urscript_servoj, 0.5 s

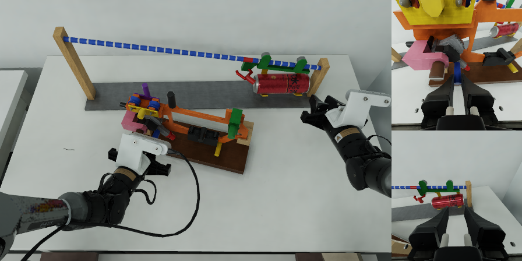R joints -4 91 -29 -13 -38 18, 401 -290 142, 94 7 -35, 1 -98 -18, 31. L joints -45 95 -23 -34 -42 11, 317 113 77, 84 -25 -49, -30 -96 -1, 13. Camera -4 -7 705, 50 2 -87, 1 -100 -1
servoj([-0.0712, 1.5874, -0.4980, -0.2294, -0.6685, 0.3175]) # right
rq_move(165) # right
servoj([-0.7791, 1.6659, -0.4048, -0.5896, -0.7268, 0.1915]) # left
rq_move(217) # left

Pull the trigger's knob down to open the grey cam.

rq_move(167) # right
servoj([-0.7720, 1.6752, -0.3963, -0.5920, -0.7474, 0.1763]) # left
rq_move(255) # left
